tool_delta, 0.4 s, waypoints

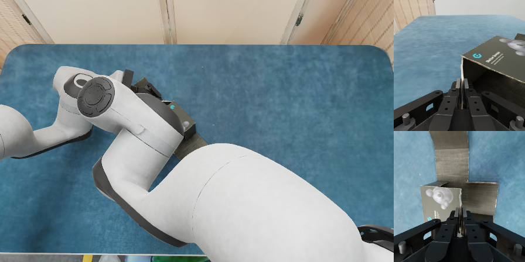R -125 705 284, 13 97 20, -71 23 -66, 3. L -114 824 422, 91 41 -8, -9 0 -100, 3. Camera 870, -2 93 38, 100 2 0

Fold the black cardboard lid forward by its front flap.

R500499496498500500540 L500499500500500500514
